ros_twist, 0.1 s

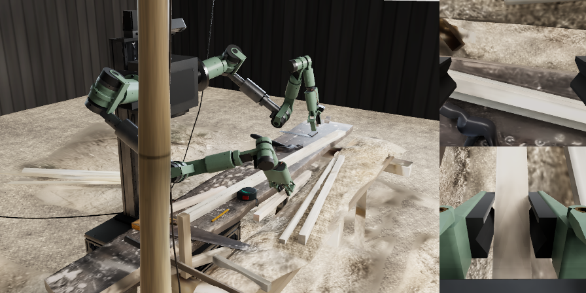R 551 0 66, -1 61 -79, 100 4 2, 23. L 462 528 176, 19 10 -98, 13 -99 -8, 75. Camera 1229 -1488 845, -52 78 -34, 83 55 0

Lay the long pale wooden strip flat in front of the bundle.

right_twist: {linear: {x: 0.062, y: -0.136, z: -0.015}, angular: {x: 0.11, y: 0.02, z: 0.08}}
right_gripper: {position: 0.000}
left_twist: {linear: {x: 0.000, y: 0.000, z: 0.000}, angular: {x: 0.00, y: 0.00, z: 0.00}}
left_gripper: {position: 0.075}
